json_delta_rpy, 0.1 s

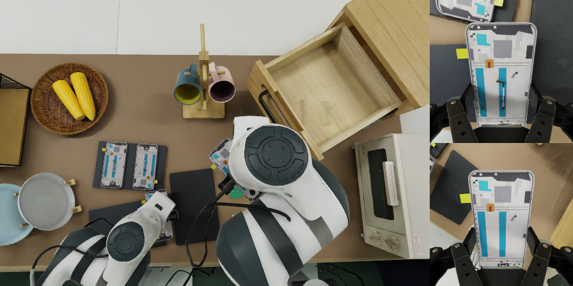R 494 -57 277, 0 -2 -100, 69 -73 2, 76. L 358 191 55, 1 2 -100, 14 -99 -2, 76. Camera 468 28 873, 16 -4 -99, -2 -100 3

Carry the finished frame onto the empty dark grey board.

{"right": {"position": {"x": -10.8, "y": 14.3, "z": -18.4}, "rotation": {"roll": 0.0, "pitch": 0.0, "yaw": -4.6}, "grip": 0.69}, "left": {"position": {"x": -7.0, "y": 24.7, "z": 0.3}, "rotation": {"roll": 0.0, "pitch": 0.1, "yaw": 0.5}, "grip": 0.69}}
